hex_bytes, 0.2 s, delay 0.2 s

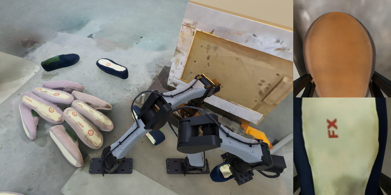R 385 791 158, 4 100 2, 35 1 -94, 78. L 232 773 431, -6 100 2, 63 3 78, 77. Camera 849, 1 83 56, 100 -2 0

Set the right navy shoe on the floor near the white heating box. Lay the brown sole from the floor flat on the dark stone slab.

7FA80B81A7E67ED8039D0800804801800800800A1C
